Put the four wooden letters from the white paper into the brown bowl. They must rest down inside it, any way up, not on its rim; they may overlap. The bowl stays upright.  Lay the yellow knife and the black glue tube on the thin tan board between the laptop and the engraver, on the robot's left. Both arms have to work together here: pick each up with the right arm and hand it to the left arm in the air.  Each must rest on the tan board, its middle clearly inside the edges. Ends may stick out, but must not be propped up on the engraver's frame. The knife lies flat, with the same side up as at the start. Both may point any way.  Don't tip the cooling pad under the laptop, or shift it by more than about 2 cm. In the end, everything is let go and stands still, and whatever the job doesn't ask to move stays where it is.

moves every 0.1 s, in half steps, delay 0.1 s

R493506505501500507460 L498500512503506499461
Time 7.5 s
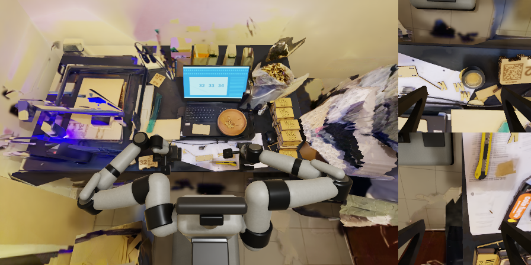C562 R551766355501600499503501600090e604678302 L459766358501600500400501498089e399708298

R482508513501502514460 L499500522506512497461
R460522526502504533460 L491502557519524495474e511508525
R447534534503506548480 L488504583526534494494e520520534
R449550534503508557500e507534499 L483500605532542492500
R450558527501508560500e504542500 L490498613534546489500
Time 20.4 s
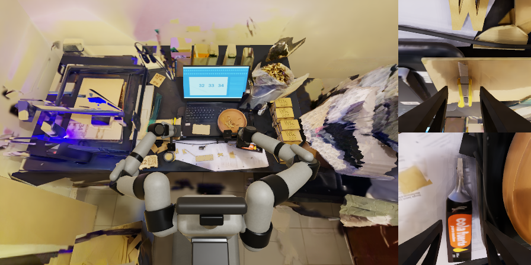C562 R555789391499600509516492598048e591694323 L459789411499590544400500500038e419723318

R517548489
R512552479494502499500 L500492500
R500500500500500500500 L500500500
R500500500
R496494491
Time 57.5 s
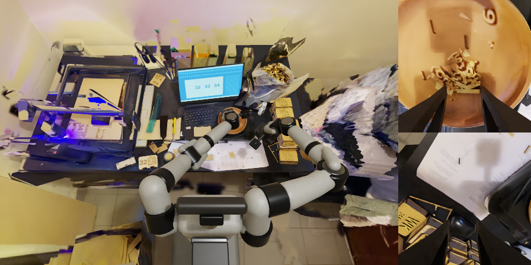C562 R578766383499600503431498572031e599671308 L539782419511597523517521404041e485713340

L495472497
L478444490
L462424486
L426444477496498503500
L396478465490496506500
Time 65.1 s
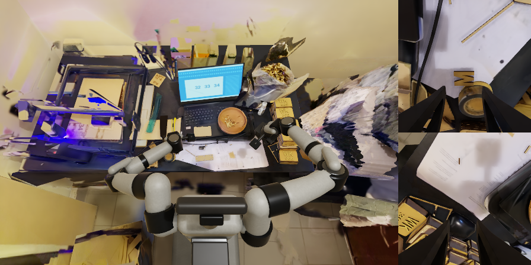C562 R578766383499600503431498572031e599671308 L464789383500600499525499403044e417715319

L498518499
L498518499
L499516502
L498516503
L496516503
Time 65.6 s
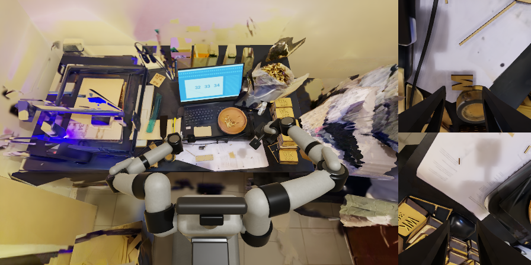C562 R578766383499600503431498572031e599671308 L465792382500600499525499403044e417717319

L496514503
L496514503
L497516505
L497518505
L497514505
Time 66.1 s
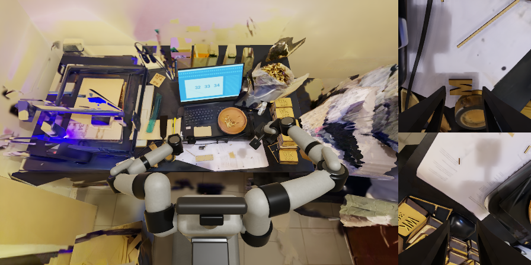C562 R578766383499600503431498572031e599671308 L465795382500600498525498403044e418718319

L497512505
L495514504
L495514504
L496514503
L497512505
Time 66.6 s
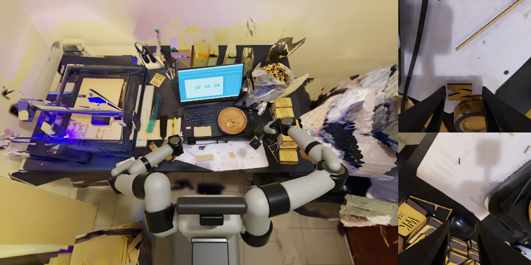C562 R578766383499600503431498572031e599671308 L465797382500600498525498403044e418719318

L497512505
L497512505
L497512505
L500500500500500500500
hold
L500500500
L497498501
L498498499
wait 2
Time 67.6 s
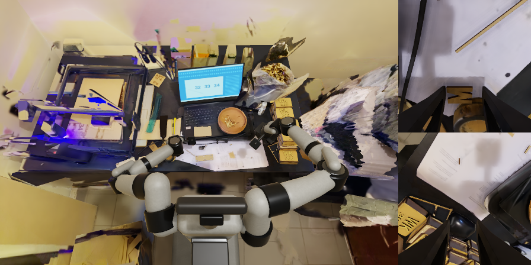C562 R578766383499600503431498572031e599671308 L465798382500600498525498403044e419720318

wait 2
L495502504503500502500
L493506508
L494506506
L498508503
L498508503
L498510503
L498510503503500502460
L498510503503500502460
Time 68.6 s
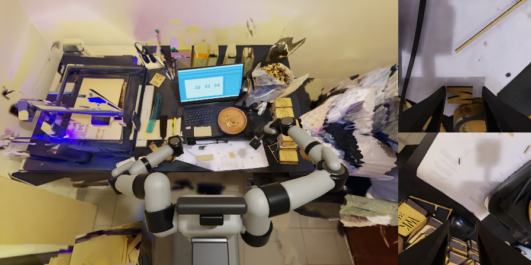C562 R578766383499600503431498572031e599671308 L464798382500600499525499403037e419720318

L498508499500500500469
L499508497500500500472
L500508496498500499472
L499508497498500499472
L499494497
L497480496
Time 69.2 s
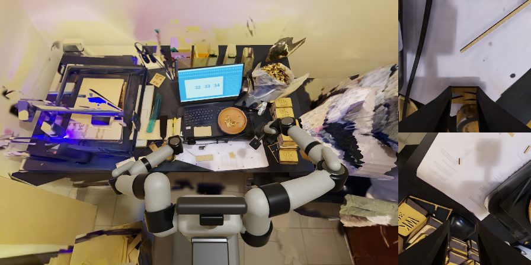C562 R578766383499600503431498572031e599671308 L464798383499600501525501403029e418720318

L498452499
L499430502
L501436507
L500456504
L499482497
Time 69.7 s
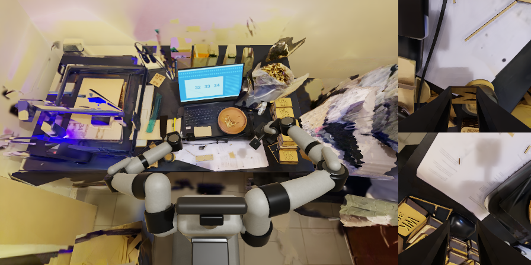C562 R578766383499600503431498572031e599671308 L464787384499600502525502403029e416715319

L501494494
hold
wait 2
L503498499
hold
hold
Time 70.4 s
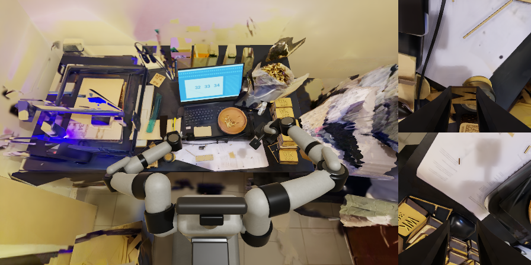C562 R578766383499600503431498572031e599671308 L464786383499600501525501403029e416714319

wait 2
L515496506502500501490
L528492511503502499490
L565480531509504496490
L585474545512502495490
L608468553515504494490
L617464558515504494490
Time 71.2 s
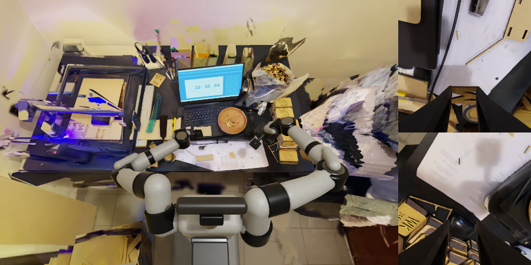C562 R578766383499600503431498572031e599671308 L477783387502600505524504403029e423715325

L618464559515504494490
L621462558516504493490
L620462555516504493490
L618464554516504493490
L618466559517504494490
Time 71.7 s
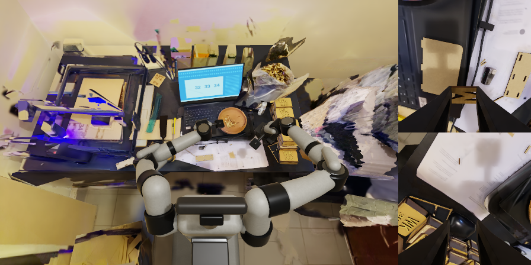C562 R578766383499600503431498572031e599671308 L506775399508599514521512403029e444717336

L623470559517504494490
L624476560517504494490
L626484557517504494490
L612502549515504494490
L600520535511504492490
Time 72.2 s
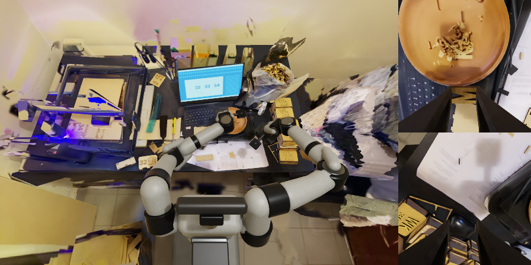C562 R578766383499600503431498572031e599671308 L534770414513595527519524405029e470716341

L566548521506502494490
L539568512
L517562503500500500490
L505544498
L502520501503500499515
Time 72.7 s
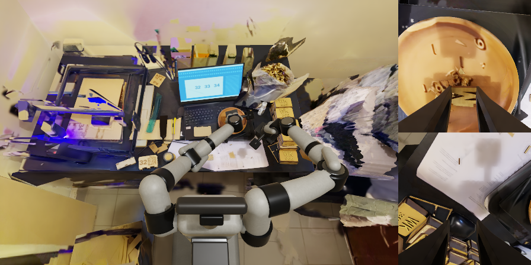C562 R578766383499600503431498572031e599671308 L546781418516594530518527405029e486716339

L501506503503500499515
L499504502502500501514
L498504503
L498502503
hold
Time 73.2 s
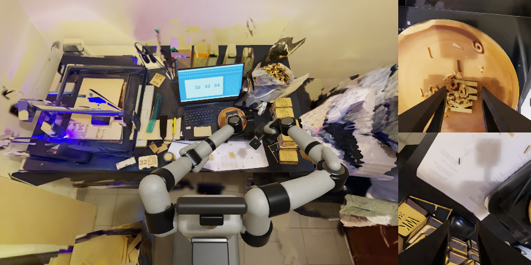C562 R578766383499600503431498572031e599671308 L547782418517594530518527406042e486717338

L496502503
L497492501
L498480499
L496448495
L494420490
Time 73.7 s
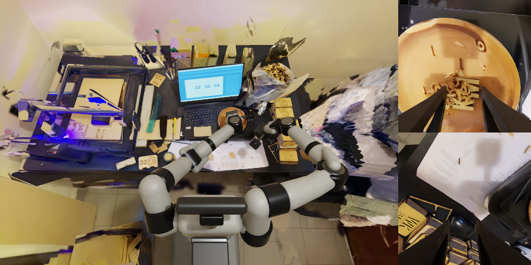C562 R578766383499600503431498572031e599671308 L546780418516594531518528406042e485716339

L489406487
L481412480
L479442484
L485464490
L493486492
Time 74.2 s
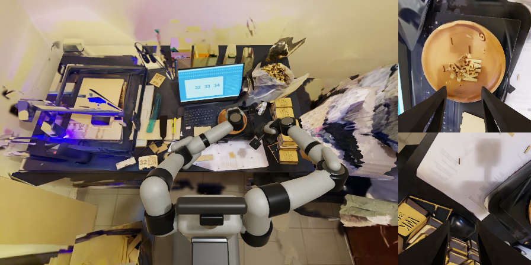C562 R578766383499600503431498572031e599671308 L543762415516593533519530406042e477713341

L499494493
L503498495
L503498495
L503498495
L503498495
L502498497
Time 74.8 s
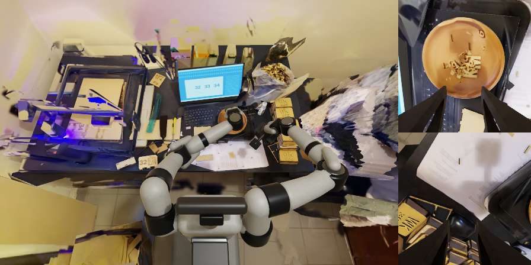C562 R578766383499600503431498572031e599671308 L543761415516593532519529406042e475713342

hold
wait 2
L483502493497500501500
L467506486496502503500
L424514472491504509500
L391520458484506512500
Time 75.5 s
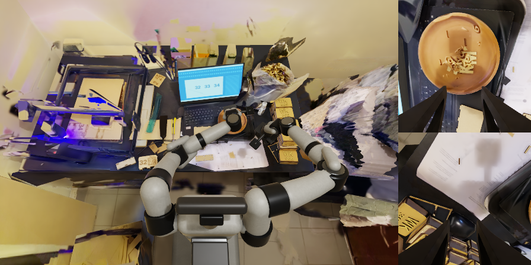C562 R578766383499600503431498572031e599671308 L539761411516594529516527405042e470712342

L366522453483504514500
L359524454483504514500
L361524450482506515500
L361524450482506515500
L365522450483508514500
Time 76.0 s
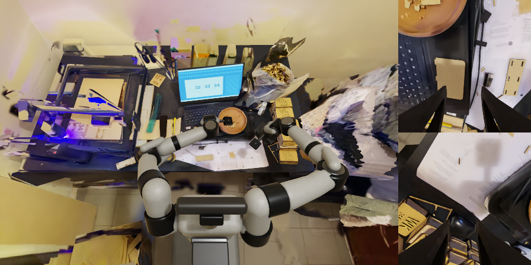C562 R578766383499600503431498572031e599671308 L509766398507599513509512401042e444709339

L366524448482508513500
L394550460485504510500
L423574471491502509500
L468598480494502503500e490536481
L486606492e509548489
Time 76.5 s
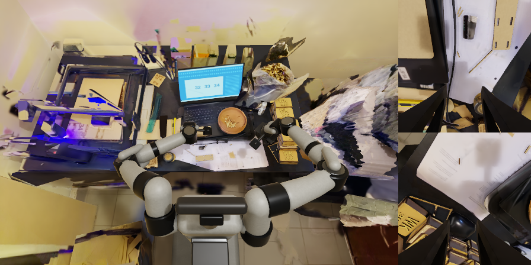C562 R578766383499600503431498572031e599671308 L485776388499600501503501400042e426707330

L496580500
L505552498
L505524503
L501508510
L500502509
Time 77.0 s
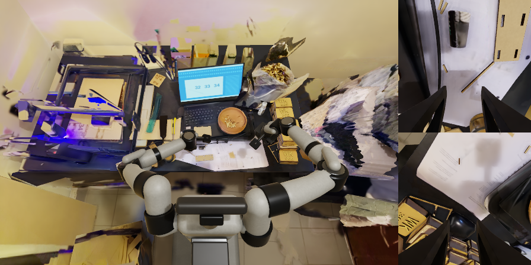C562 R578766383499600503431498572031e599671308 L484790386499600498503498400042e428714329

L498502508
L498502508
L498504508
L498504503
hold
hold
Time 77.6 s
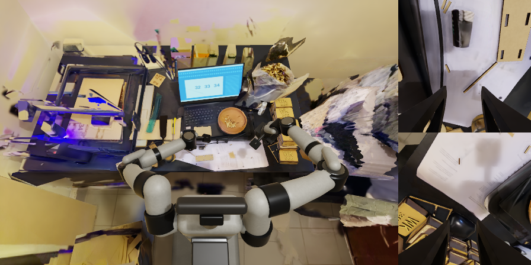C562 R578766383499600503431498572031e599671308 L484790387499600499503499400042e428714329

hold
L498500508
L494500515
L489500517
L488500514
L489498512
